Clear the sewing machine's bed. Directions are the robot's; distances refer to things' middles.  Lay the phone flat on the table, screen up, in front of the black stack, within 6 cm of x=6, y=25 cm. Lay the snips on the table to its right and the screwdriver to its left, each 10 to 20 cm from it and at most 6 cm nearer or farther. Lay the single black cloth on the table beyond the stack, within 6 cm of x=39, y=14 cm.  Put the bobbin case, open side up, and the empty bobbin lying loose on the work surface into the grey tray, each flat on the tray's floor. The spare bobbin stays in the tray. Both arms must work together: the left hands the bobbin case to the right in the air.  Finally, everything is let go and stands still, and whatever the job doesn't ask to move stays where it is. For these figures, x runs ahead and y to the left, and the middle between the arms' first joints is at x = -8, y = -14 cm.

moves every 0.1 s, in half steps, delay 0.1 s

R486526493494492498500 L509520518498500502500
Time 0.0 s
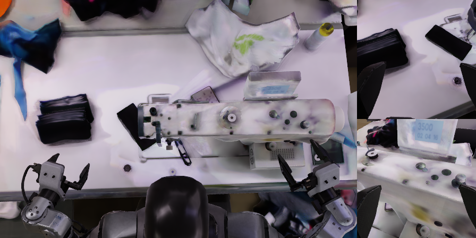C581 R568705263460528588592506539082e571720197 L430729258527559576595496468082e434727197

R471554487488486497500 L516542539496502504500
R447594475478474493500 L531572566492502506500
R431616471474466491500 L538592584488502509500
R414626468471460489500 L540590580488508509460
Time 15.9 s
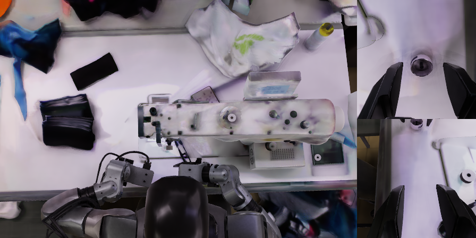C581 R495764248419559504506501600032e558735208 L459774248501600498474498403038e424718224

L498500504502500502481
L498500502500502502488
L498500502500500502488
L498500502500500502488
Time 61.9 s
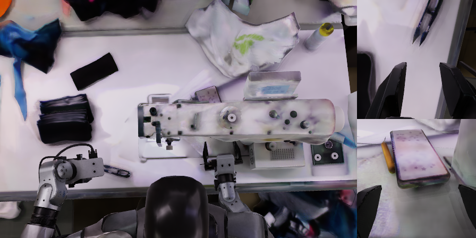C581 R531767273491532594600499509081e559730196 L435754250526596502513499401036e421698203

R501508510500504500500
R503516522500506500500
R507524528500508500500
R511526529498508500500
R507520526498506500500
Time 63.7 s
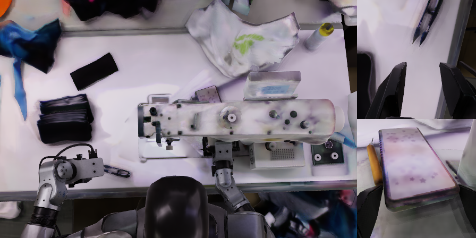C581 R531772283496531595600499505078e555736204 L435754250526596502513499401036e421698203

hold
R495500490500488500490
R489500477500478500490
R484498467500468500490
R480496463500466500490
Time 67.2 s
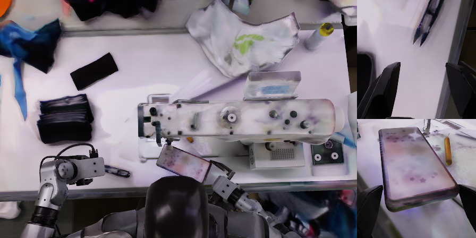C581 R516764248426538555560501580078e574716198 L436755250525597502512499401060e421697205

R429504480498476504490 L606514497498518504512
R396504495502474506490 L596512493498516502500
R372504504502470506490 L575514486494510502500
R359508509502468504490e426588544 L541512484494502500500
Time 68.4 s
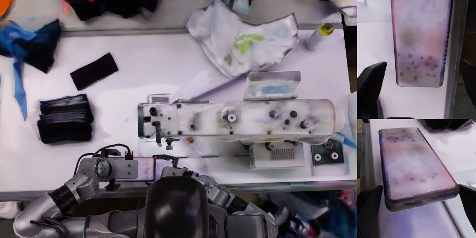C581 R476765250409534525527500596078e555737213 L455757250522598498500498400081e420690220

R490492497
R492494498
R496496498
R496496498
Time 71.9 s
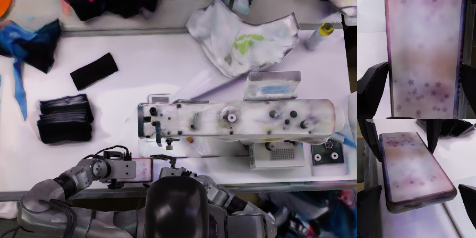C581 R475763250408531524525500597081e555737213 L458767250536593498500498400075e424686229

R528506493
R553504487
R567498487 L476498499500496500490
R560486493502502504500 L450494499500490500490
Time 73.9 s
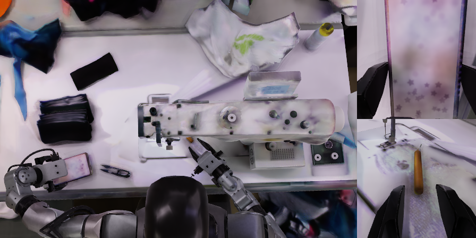C581 R510770271439532572572484568032e561732204 L408774249538592511528499404075e422714218

L492500494496498502506
L492500494
L494500496
L496500496
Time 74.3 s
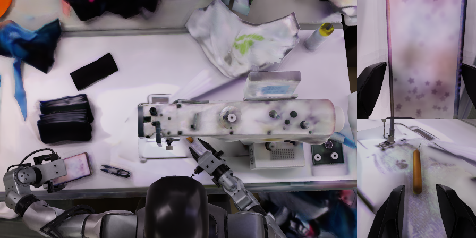C581 R511769271439532573572484567032e561732204 L408775249537592510528499404081e422714219

L498484498
L498470500
L504460508
L505458516506498498500
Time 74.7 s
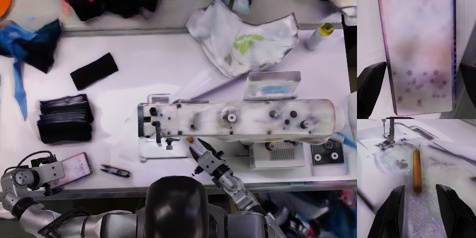C581 R511770271439532573572484567032e561732204 L406772246536593507529496404081e421712217

L505470516508498496500
L507486516508498496500
L505494514506498496500
L504496508
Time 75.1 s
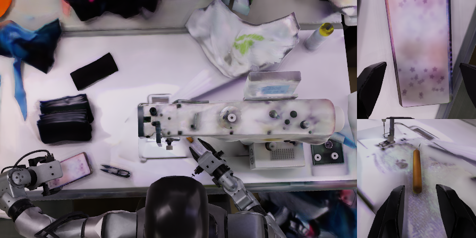C581 R511769271439532573572484567032e561732204 L407768247536593508529497404081e420708215

L502496506
L502498508
L500498506
hold
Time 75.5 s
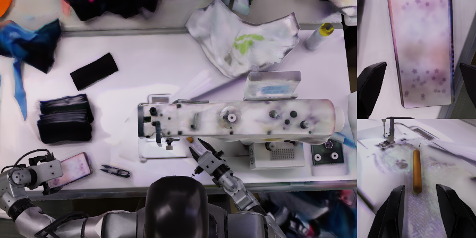C581 R511769271439532573572484567032e561732204 L407768249537593510529498404081e420708215

hold
hold
hold
R498502502496502504500 L520484501500508496500
R498506504494504510500 L540466502502516494500
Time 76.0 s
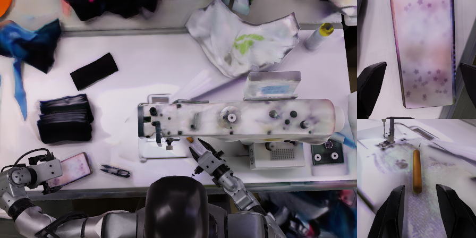C581 R511769271439532573572484567032e561732204 L407767248537592509529498404081e420707215

R496508504489506513500 L577460514505526488500
R496510504487508513500 L607466529509530482500
R494508506487508513500 L630472537509534478500
R496510506487508513500 L638476535507534478500
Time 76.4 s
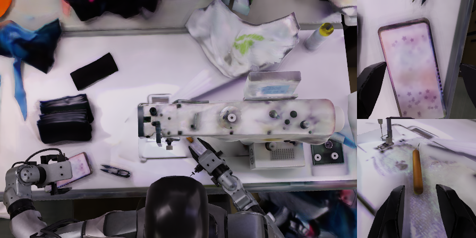C581 R510770272440532573575491565032e560733204 L420762248544590502514495401081e419699212

R494512510489506511500 L617482530507528482500
R489514511494504510500 L591486521505522486500
R485514515496502506500 L552494509502512492500
R483514515 L524498501500506496500
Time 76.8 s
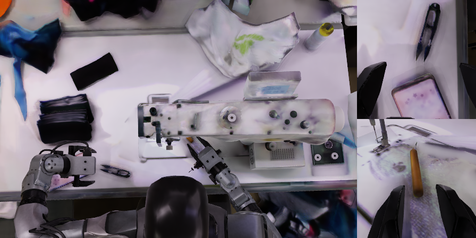C581 R509772274441531574578498563032e558734205 L438759252552585497497498400081e419695215

R488510509 L506500500
R492508502
R494506498498498500469
R492502498498498502469
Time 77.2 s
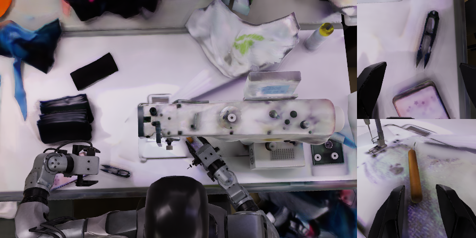C581 R508773276441531575578499562018e557735207 L439759252553585496496497400081e419695215

R494502498498498502483
R494504498498500500490
R496504498498500500490
R496502498498500500490
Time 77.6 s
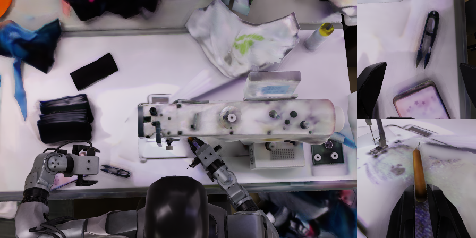C581 R507773275441531574578499563011e557736207 L439759252553585496496498400081e419695215

hold
hold
hold
hold
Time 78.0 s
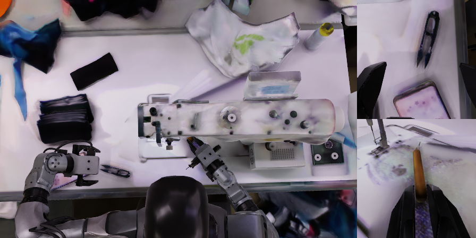C581 R507773275441531574578500563011e557735206 L440759252553585496496498400081e419695215

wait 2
R506486490 L522500497500500504460
R513470479500498500490 L544500494502502506460
R523456447502494502490 L576498494503504512462
R528442427508492506490 L594494499507506516482
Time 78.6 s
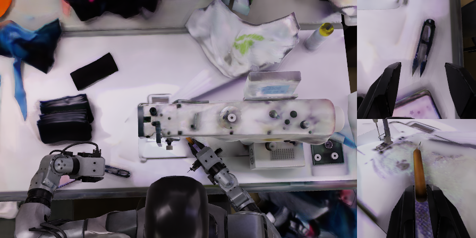C581 R509772271440534572577500564011e559733203 L445760251552585495496496400042e420693215

R506450412504480504490 L584496494503506516493
R481460409500470500490 L564496495503504514500
R450478421494464498490 L532500496502500508500
R431490432492462496490 L516500497
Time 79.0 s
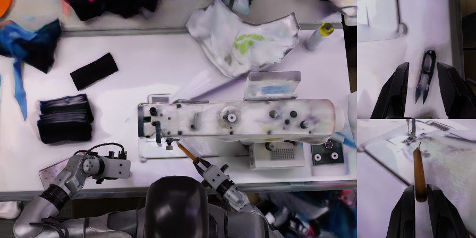C581 R509766254431537562567502574011e565726196 L459759250544590495492498400030e420691218

R410494457498456500490
R393494475504448504490e474546541
R370492487508440508490e455564568
R360498491506434506490
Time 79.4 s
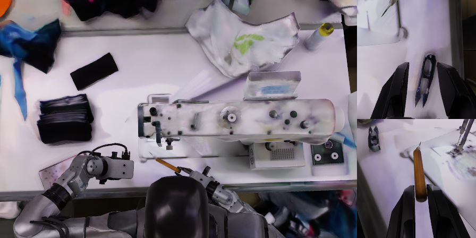C581 R494765250417536543547502588011e563729201 L459759250543590496493499400030e420690219

R382500490504444504490
R413506488500456502490
R455506488500476500490
R480500493500488502490
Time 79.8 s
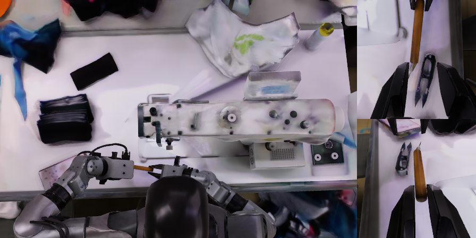C581 R475765250407533517518500598011e554738214 L459759250543590496493499400030e420690219

R496498494
R498496498
R496492500
R496492500
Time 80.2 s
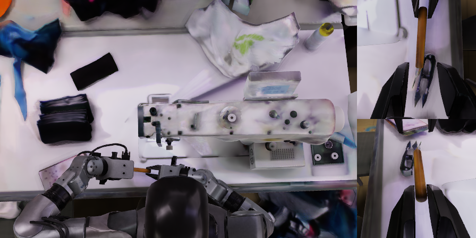C581 R474766249407533513515501599011e553738216 L459759250543590496493499400030e420690219

R498494502
R498494502
R498496500
hold
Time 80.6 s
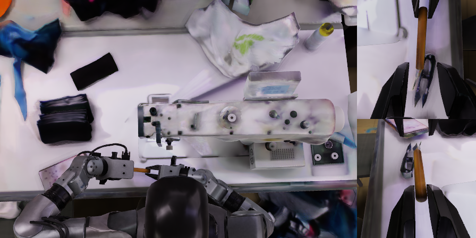C581 R474765249406532513514501599011e553738216 L459759250543590496493499400030e420690219

hold
L508518500500504500500
L516536501500506500500
L516540499
L512536501498498498500
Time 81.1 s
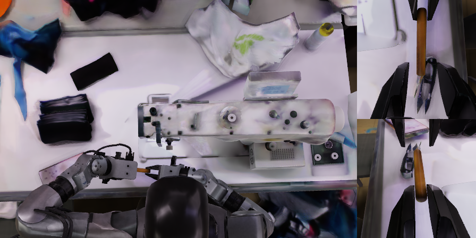C581 R473765249406532513514501599011e553738216 L462764249542591493488498401030e423687227

L510526506
L508522508e509512524
L505512510e500512506
L501504512
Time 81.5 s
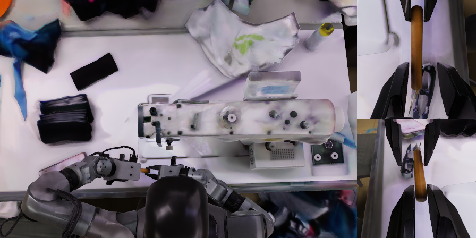C581 R473765249406532513514501599011e553738216 L463768248543590491489496401030e426686235

L499498514506502500470
L496500506504500502470
L496500504502500502484
L496502502502502502489
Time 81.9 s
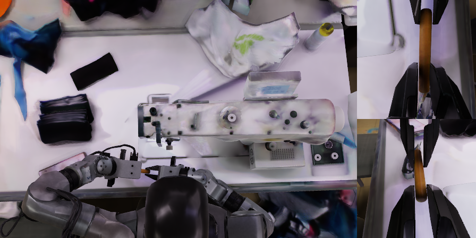C581 R473765249406532512513501599011e553738216 L464768250543590494490498401011e426687235

L496502502500502502489
L496502502500500502489
hold
hold
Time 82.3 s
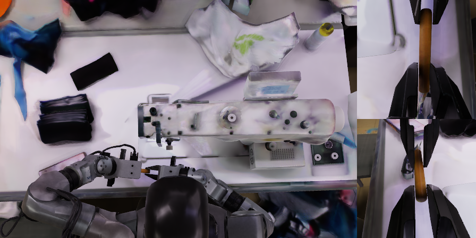C581 R473765249406532513514501599011e553738216 L464768250543590494489498401011e426687235

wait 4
R500502500500500500520
R500502502500500500520
R500500502500500500515
R500500500 L506496496
L506496498
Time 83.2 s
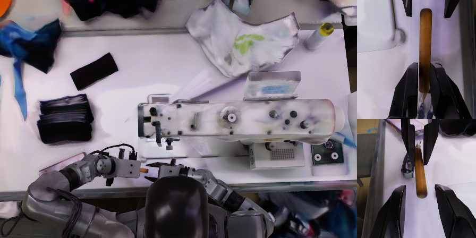C581 R473765249406532513514501599029e553738216 L462768251541591494490498401011e426687235

L506498498
L504498500
hold
hold
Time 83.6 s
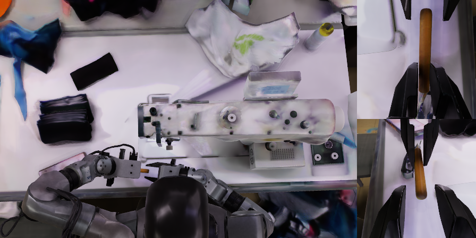C581 R473765249406532513514501599029e554738215 L463768250542590494490498401011e426687234

R528500497
R554500493
R574490494502506502500 L472494499
R578482494502510502500 L444488497
R572472500502520502500 L430490498502496500490
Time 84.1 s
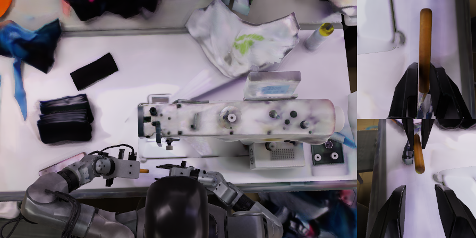C581 R485765247407533515517501599029e560734211 L460766251544590495491499400011e424687230

R564464507502528504500 L434494497500492500490
R538472510502520504500 L430494500502472498490
R517482511502510502500 L420494506504454498490
R504494506 L408492507506438498490
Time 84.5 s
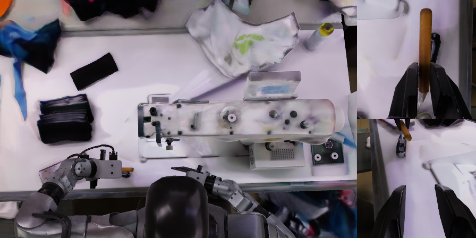C581 R492761247409532525527500596029e566729205 L448765251547588505509501400011e421690218

R504500502 L403492511506434498490e501510438
R504504500 L397490513504430496490e504506452
R504504500 L399486519506428494490
R504502500 L397484519508424492490
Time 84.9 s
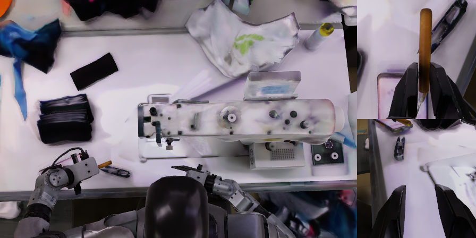C581 R492760248409532526527500596029e566729205 L433764252543587523542503409011e420692207

L397488513506424492490
L395490509506424494490
L394494505506424494490
L392500497500424496490
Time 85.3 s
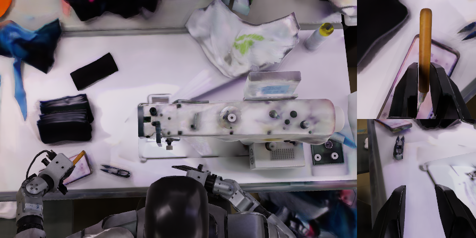C581 R493761248409532526528500596029e566729205 L415762255530583547580504441011e421695202

L390506492494422496490
L391514482486422495490
L389518476482422497490
L389522468480422497490
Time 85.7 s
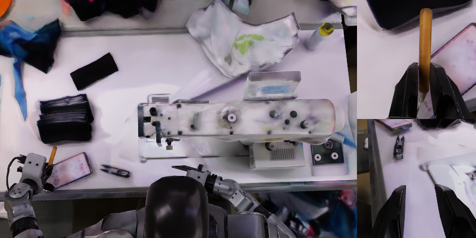C581 R493761248409532526528500596029e566729205 L400763255513584553597501475011e421698202

L390526464480422497490e494532536
L404526463480430497490e496534538
L418526458478438497490
L442542449478460499490
